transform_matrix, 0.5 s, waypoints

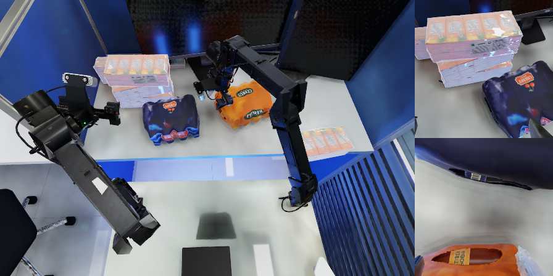R 365 -12 126, -10 25 -96, 93 35 -1, 73. L 213 321 318, 85 -16 -51, -18 -98 1, 88. Camera -181 38 828, 47 -2 -88, -3 -100 1
right matrix: -0.340 0.935 -0.102 0.365 0.902 0.355 0.246 -0.012 0.266 -0.009 -0.964 0.126; gripper: 0.073
left matrix: 0.499 -0.177 0.848 0.213 -0.080 -0.984 -0.159 0.321 0.863 0.011 -0.506 0.318; gripper: 0.088

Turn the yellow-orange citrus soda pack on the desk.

right matrix: -0.340 0.934 -0.106 0.366 0.902 0.356 0.244 -0.016 0.265 -0.013 -0.964 0.077; gripper: 0.072
left matrix: 0.499 -0.178 0.848 0.213 -0.080 -0.984 -0.159 0.321 0.863 0.012 -0.506 0.318
